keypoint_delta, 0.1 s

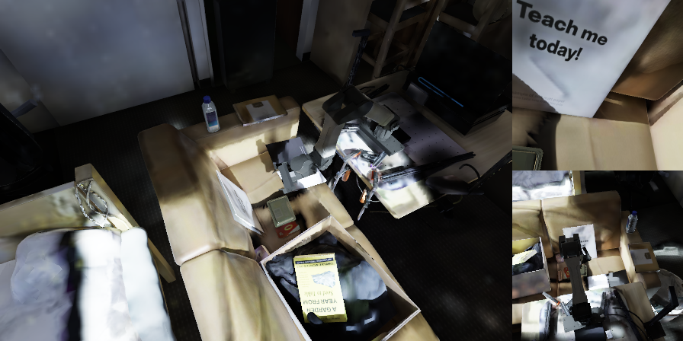R 95 1021 684, -78 62 5, -33 -48 81, 74. Camera 877, 0 81 59, 100 0 0

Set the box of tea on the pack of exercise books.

R496514474495480469493502468
